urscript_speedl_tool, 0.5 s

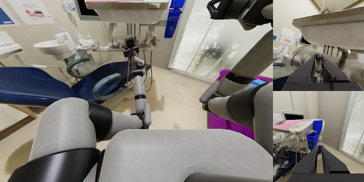R 305 -22 469, -25 -8 96, 97 0 25, 11. L -61 132 591, -33 -57 75, 94 -22 25, 18. Base. Camera 1017, 0 72 70, 100 0 0

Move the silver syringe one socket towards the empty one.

speedl(in_tool([0.000, 0.000, 0.000, 0.00, 0.00, 0.00]), a=5) # right
rq_move(221) # right
speedl(in_tool([0.061, 0.003, -0.006, 0.00, -0.08, 0.07]), a=5) # left
rq_move(255) # left
set_base([0.000, 0.000, 0.000])
